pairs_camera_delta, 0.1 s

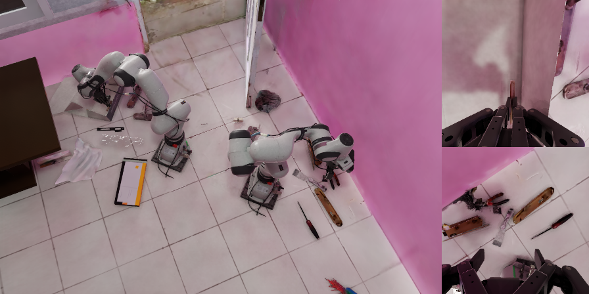R 567 123 2065, -1 45 89, -19 88 -45, 89. L -743 -277 2549, 33 53 78, 92 1 -40, 7. Camera 2214, 1 -45 -90

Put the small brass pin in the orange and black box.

L: position x=-4 y=+1 z=+18 rotation rx=+3.5 ry=+0.0 rz=+0.0 grip=-7
